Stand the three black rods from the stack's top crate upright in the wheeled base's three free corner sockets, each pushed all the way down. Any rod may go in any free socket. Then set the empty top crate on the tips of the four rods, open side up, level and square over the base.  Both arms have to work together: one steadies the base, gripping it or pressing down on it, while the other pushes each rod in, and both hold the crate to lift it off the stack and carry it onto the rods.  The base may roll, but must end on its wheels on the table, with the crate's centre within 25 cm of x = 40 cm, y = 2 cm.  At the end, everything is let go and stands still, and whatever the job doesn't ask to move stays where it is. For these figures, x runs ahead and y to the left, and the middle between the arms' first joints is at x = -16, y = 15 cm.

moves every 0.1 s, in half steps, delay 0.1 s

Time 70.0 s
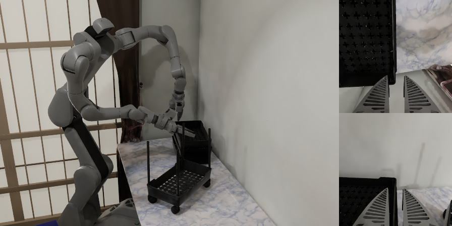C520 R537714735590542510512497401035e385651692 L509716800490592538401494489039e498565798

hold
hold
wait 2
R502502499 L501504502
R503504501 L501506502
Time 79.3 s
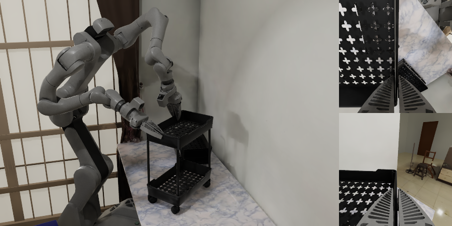C520 R491667620576537447444497417010e344642683 L509672691522592532417500556009e476534717

R500500500 L500500500
hold
hold
hold
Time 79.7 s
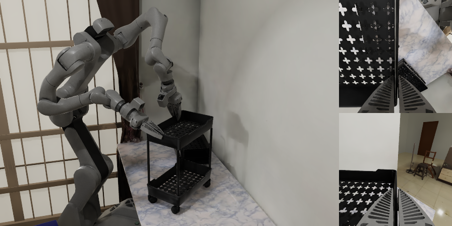C520 R492667621576537447444497417010e344642683 L510672692522592532417500556009e475534716

hold
hold
hold
hold
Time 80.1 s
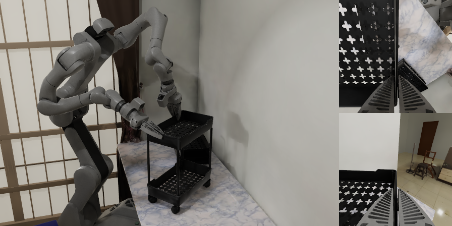C520 R492667621576537447444497417010e344642683 L510672692522592532417500556009e475534717

R500500500500500500526 L500500500500498500527
R500500500500500500526 L500500500500498500527
R500500500500500500521 L500500500500500500522
L503500501500500500505
hold
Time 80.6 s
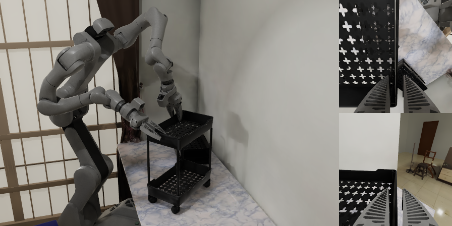C520 R492667621576537447444497417034e344642683 L509672692521592532417500556035e475534717

hold
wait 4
R500496500 L500496500
R500492500 L500492500
R500472500 L500470500
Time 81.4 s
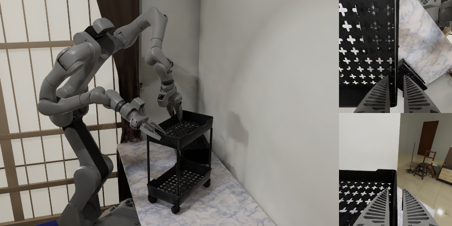C520 R492667621576537447444497417034e344642683 L509672692521592533417499555035e474533717

R499454498 L499450498
R497440492 L491436501
R494434487 L484430509
R487438478 L469440519
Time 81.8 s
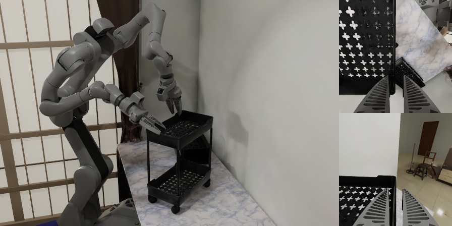C520 R491658620576537447444497417034e346644684 L508663693521592533417499556035e471528720

R481446469 L456450528
R487468478 L470468523
R492484489 L486482515
R498494497 L495494506e482488498
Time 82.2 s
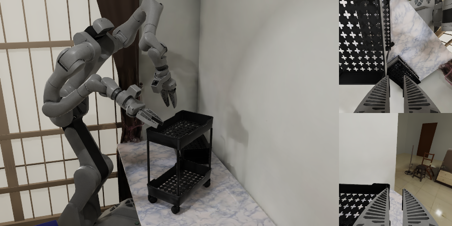C520 R488650616576537447444497417034e350645684 L502655697521592532417499556035e468520725

L497496502e482492495
L501496497
hold
hold
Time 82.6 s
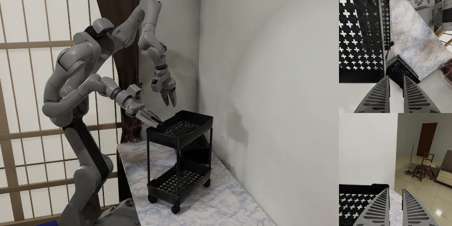C520 R488649615576537447444497417034e350646684 L501654698521592533417500555035e466519725

hold
hold
hold
hold
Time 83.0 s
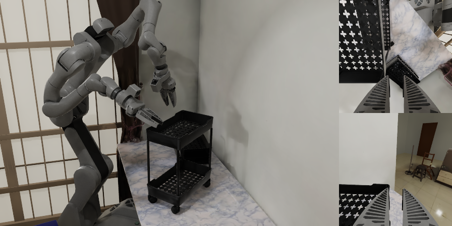C520 R488649616576537447444497417034e350646684 L501654698521592532417500555035e466519725

hold
hold
hold
hold
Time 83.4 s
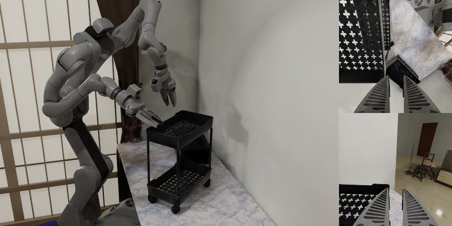C520 R488649616576537447444497417034e350646684 L501654697521592532417500556035e466519725

hold
hold
hold
hold
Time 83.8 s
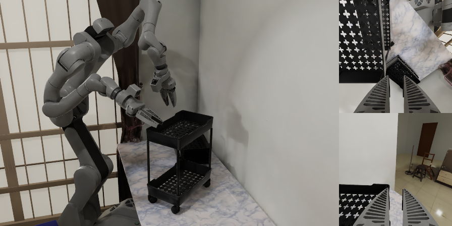C520 R488649616576537447444497417034e350646684 L501654697521592532417500556035e466519725

done
